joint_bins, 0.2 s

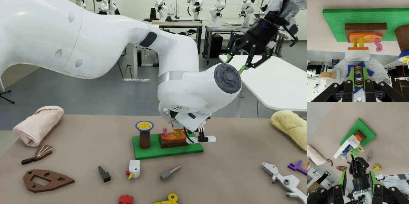R joints -5 7 9 -89 31 93 38, 582 -235 322, -4 52 -85, -58 -71 -41, 49. L joints -35 23 -20 -97 63 123 79, 547 -80 146, 68 17 -72, -23 97 1, 16. Camera -112 2 541, 89 4 -45, 4 -100 0

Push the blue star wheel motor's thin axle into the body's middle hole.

124 113 125 103 112 134 77 82 128 125 127 127 127 126 129 92
